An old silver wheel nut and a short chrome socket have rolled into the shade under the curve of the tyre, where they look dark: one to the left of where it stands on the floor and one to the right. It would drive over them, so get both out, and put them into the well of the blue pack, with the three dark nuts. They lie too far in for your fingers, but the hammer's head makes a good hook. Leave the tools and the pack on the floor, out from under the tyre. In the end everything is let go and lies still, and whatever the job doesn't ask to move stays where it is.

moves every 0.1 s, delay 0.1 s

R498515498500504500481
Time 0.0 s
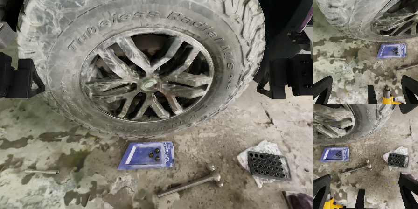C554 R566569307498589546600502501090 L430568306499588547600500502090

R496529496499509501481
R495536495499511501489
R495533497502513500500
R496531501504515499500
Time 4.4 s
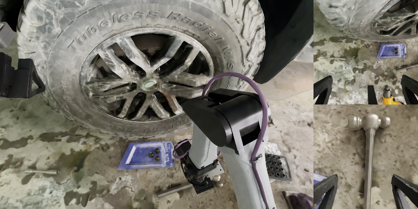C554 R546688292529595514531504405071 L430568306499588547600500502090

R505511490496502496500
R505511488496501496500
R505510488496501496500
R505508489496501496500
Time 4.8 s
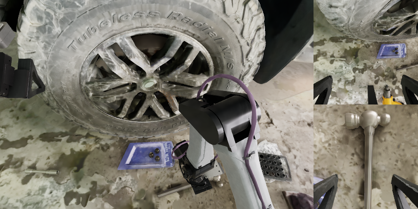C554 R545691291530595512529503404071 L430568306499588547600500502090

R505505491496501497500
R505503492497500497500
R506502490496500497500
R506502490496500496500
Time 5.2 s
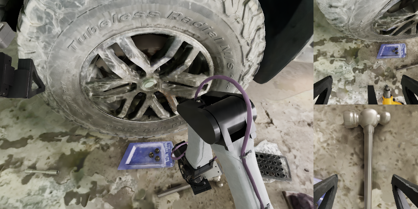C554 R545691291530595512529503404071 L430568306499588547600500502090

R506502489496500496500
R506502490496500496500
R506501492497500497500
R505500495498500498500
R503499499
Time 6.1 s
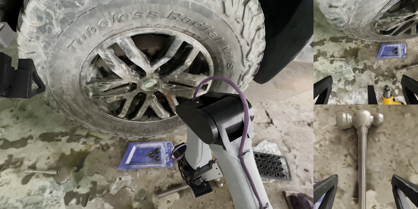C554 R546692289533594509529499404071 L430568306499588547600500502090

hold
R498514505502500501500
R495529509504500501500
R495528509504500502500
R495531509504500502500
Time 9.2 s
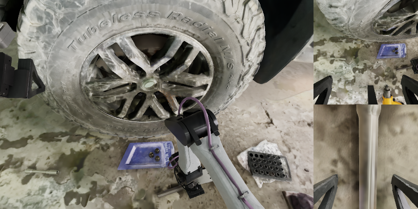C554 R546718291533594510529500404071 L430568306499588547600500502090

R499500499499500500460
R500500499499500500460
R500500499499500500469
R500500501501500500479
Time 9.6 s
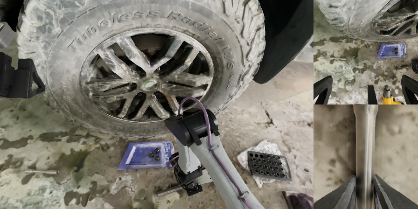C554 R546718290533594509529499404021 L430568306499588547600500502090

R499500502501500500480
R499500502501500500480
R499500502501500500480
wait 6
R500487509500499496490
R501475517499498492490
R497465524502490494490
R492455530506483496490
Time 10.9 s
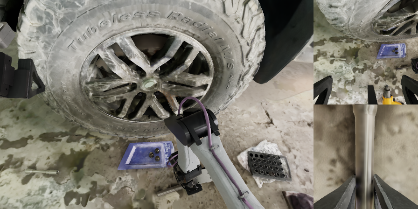C554 R545716292533594508529498404021 L430568306499588547600500502090

R500455531507476496490
R508462530506473495490
R523474534505471493490
R535481538504471493490
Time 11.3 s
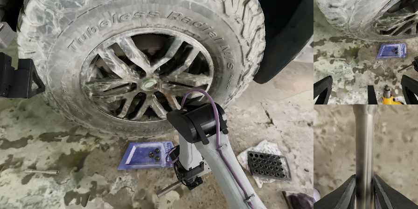C554 R544708297528595517551501414021 L430568306499588547600500502090

R529483535505478493490
R529483539506476494490
R528484542507473495490
R533485546507470496490
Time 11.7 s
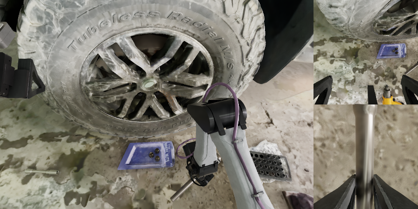C554 R554708300525595518568497427021 L430568306499588547600500502090

R540486549508470496490
R539487549508468497490
R536488550507467498490
R533488552508466499490
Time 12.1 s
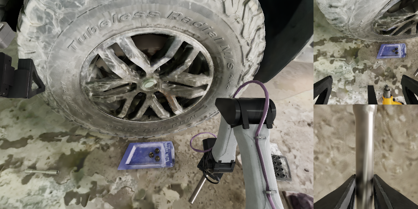C554 R567708305518596520583496444021 L430568306499588547600500502090

R533488554509466500490
R533487553509466500490
R534487551508467501490
R530493551511476499490
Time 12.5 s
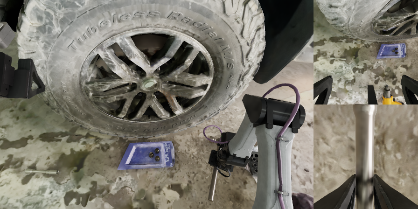C554 R578709314509597523595499469021 L430568306499588547600500502090

R524497550513484498490
R519500547515491498490
R512498540514494499490
R508497534511496500490
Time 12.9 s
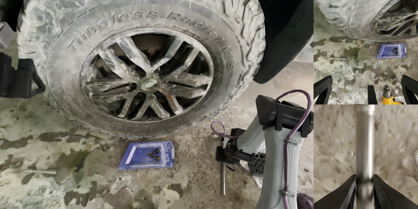C554 R584714320508596526598498478021 L430568306499588547600500502090

R508496532510498500490
R509494533510499500490
R507496528509499500490
R505495521507499501490
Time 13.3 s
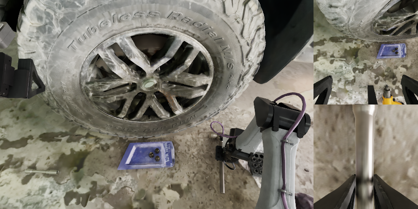C554 R585716323508596527598498479021 L430568306499588547600500502090

R505497518506499501490
R504499518505499501490
R504501517505499501490
R503502514504499501490
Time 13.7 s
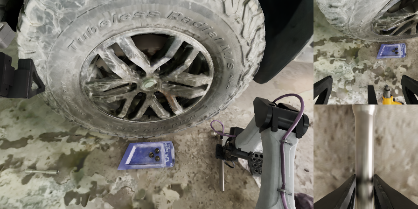C554 R586717326508595530598498479021 L430568306499588547600500502090

R502500509503499501490
R501499506
R501498504
R500498504
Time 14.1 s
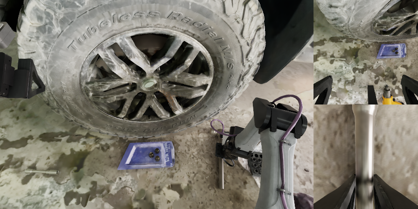C554 R586718328508595531598498479021 L430568306499588547600500502090

R500498505
R500498504
R500498504
R500499504
R500499504
R500498504
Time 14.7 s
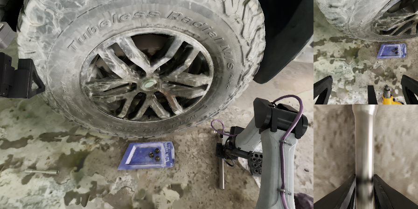C554 R586718328508595531598499480021 L430568306499588547600500502090

R499498504
R499498503
R499498503
R499499503
R499499503
R499499503
R499499503
R499499503
R500499502
R500499502
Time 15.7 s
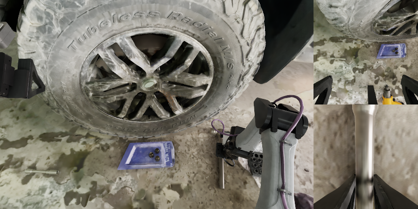C554 R586718328507595531598499480021 L430568306499588547600500502090

R501499502
R500499502
R501499502
R501499502
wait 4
R501499501500500500540
R501499501500500500540
R501499500500501500537
R500502493497501499508
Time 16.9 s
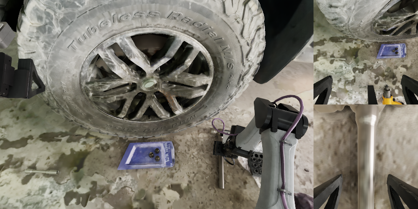C554 R586717331506593535598501481063 L430568306499588547600500502090

R500503489496501499500
R500503489496501499500
R501503489496501499500
R501502492497501499500
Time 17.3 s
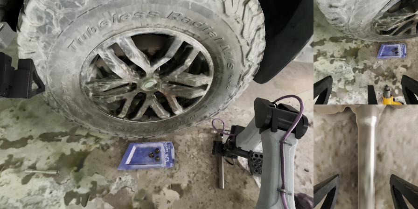C554 R586717330505594534598502481066 L430568306499588547600500502090

R501482498499499499500
R501462503501498499500
R504451516510494497500
R508448534519491495500
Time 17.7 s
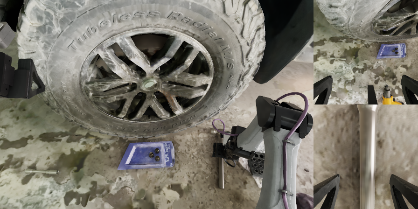C554 R585710327505595532598501481066 L430568306499588547600500502090

R509458527525487495500
R506467511526485496500
R504471497526483497500
R504469496528481497500
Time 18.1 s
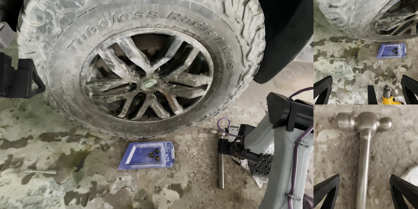C554 R588701327504587549599501490066 L430568306499588547600500502090

R503468500529481497500
R502470501527482496500
R498477501523484497500
R495486497517487498500
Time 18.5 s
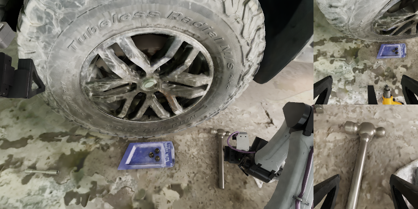C554 R591693323499575567600500501066 L430568306499588547600500502090

R494494494512490500500
R494498492508492500500
R495499493507493501500
R494500493506494501500
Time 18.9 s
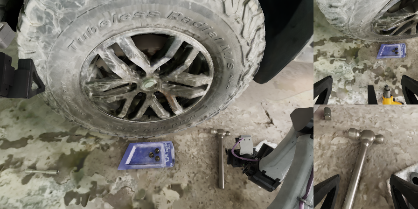C554 R592691321496569572600500505066 L430568306499588547600500502090

R494502492505495501500
R493503490504496501500
R494503491504496501500
R493502493503496501500
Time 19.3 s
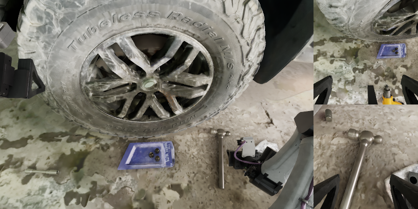C554 R592691319496567574600500506066 L430568306499588547600500502090

R493502497503496501500
R492501499503496501500
R492502499503496501500
R492502499503496501500
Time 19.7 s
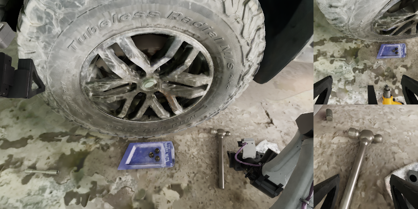C554 R593691319495567574600500506066 L430568306499588547600500502090

R492502498502496501500
R494502498502497501500
R497500500
hold
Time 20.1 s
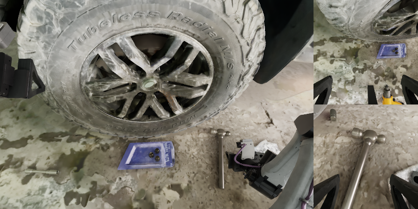C554 R591692318493565575600501509066 L430568306499588547600500502090

hold
hold
hold
hold
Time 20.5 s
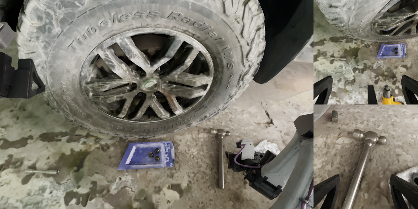C554 R591691319492565576600501510066 L430568306499588547600500502090

R500507489494506499500
R500513479489512498500
R497520468483517499500
R495524463480521499500
R492524462480521499500
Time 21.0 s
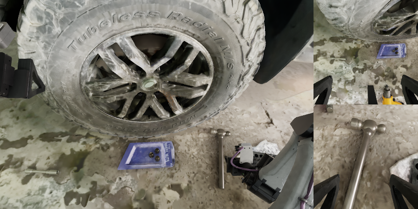C554 R588696311499574568600502499066 L430568306499588547600500502090

R492523461480520499500
R495518468484517499500
R494518469484516499500
R491518468484515499500
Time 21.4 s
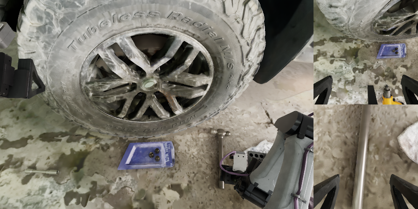C554 R584702301507584554599502486066 L430568306499588547600500502090

R491516470486513500500
R491521476489508500500
R495523485493504500500
R495524492495501499500
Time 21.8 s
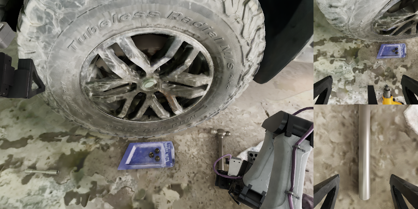C554 R579708294508589545598502479066 L430568306499588547600500502090

R498520496497500499500
R501515498
R503512499498502498500
R503511499498502498500
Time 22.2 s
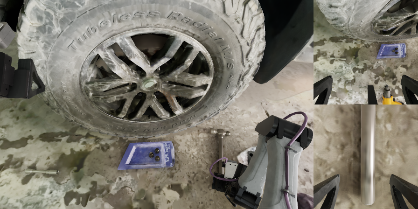C554 R578714294507590544598502480066 L430568306499588547600500502090

R503510498498502498500
R502510497498502498500
R502510496498502498500
R502509497498502498500
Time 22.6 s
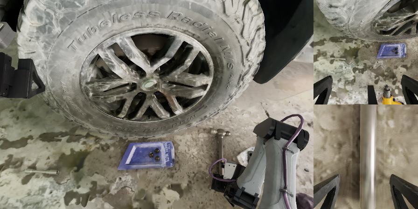C554 R578717294507590543598502480066 L430568306499588547600500502090

R503505499498502498500
R503502500498502498500
R503501499498501498500
R503501499498501498500
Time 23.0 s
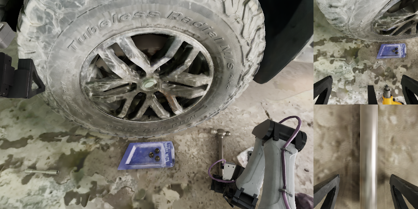C554 R578718293507590543598502480066 L430568306499588547600500502090

R503501499498502498500
R503501499498502498500
R503501499
R502501499
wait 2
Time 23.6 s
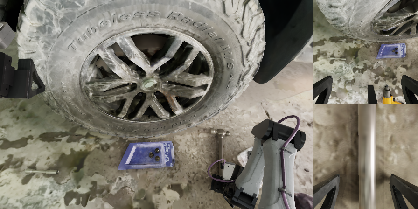C554 R578718293508590542598500479066 L430568306499588547600500502090

hold
R501499502
R501499502
R501499502
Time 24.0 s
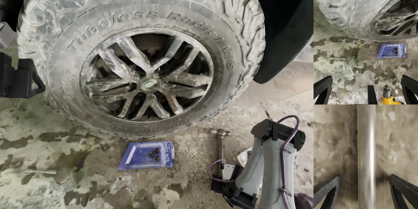C554 R578719293509591541598500479066 L430568306499588547600500502090

R501498503501499500460
R501498503501499500460
R501498502501500500460
R501499502501500500473
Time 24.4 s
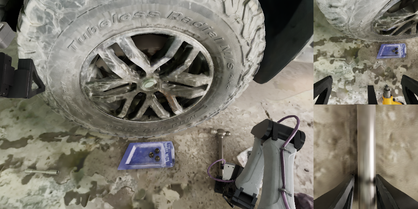C554 R578719293509591541598500479021 L430568306499588547600500502090

R501499502501500500481
R501499502501500500480
R501499502501500500480
R501499502
R500499502
R500499502
R500499502
R500499502
R500499502
R499492499494497502490
R498486497487495504490
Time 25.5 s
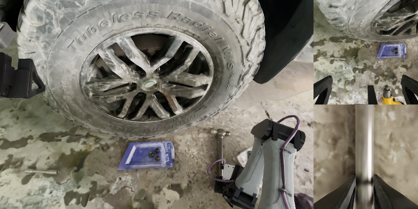C554 R578718293508591541598500479021 L430568306499588547600500502090

R504485509488490503490
R509489519492487502490
R510496522496486501490
R511498526498485501490
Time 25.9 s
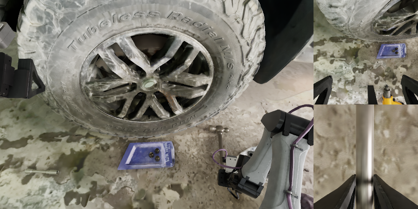C554 R583714299505594534599499487021 L430568306499588547600500502090

R512498531500484501490
R513498535501483501490
R513498538500482502490
R513497540500481502490
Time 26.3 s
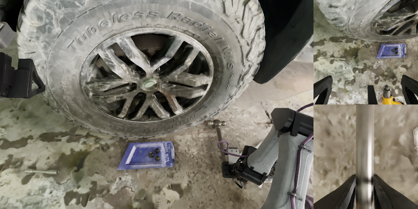C554 R588714309501594534600499499021 L430568306499588547600500502090

R511496539500481502490
R509496539500481502490
R507496541500481502490
R505496540500482503490
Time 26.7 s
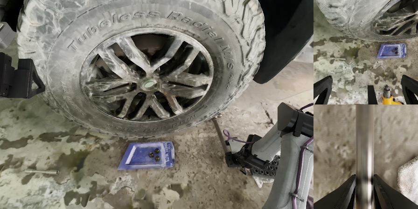C554 R595714322496594533599499515021 L430568306499588547600500502090

R502497542500482503490
R498499543501481504490
R494501540501482504490
R489503538501483505490
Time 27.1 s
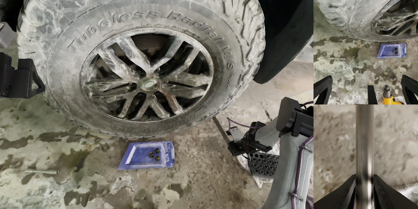C554 R600713336493595531596497529021 L430568306499588547600500502090

R485504534501485505490
R484504531501486505490
R481504525501490506490
R480504519501492506490
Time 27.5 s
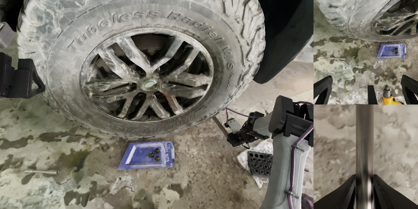C554 R600713346490595530592497538021 L430568306499588547600500502090

R479505515501494506490
R481505511501495505490
R482505509501496505490
R482505508501497505490
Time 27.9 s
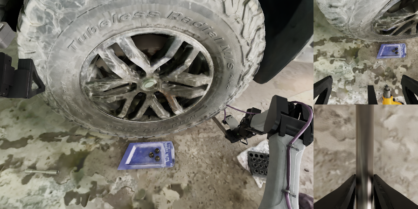C554 R598713349489595530591498541021 L430568306499588547600500502090

R484505507501497505490
R485505506501497505490
R486505505501498505490
R486505505501498505490
